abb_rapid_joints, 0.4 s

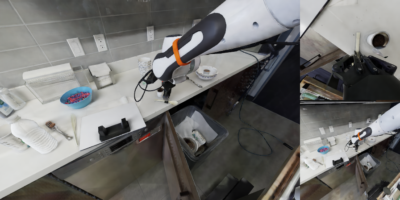R joints 46 34 -37 -106 28 134 135, 631 140 13, 3 2 -100, 63 -78 1, 12. Camera 245 466 451, 67 -37 -65, -52 -85 -5
MoveAbsJ [45.9,33.6,-36.7,-106.4,28.2,133.9,134.9], vmax, fine, tool0;
g_MoveTo 11.7;

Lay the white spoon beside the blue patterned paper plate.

MoveAbsJ [46.2,33.1,-36.8,-106.9,28.0,134.1,135.1], vmax, fine, tool0;
g_MoveTo 0.1;
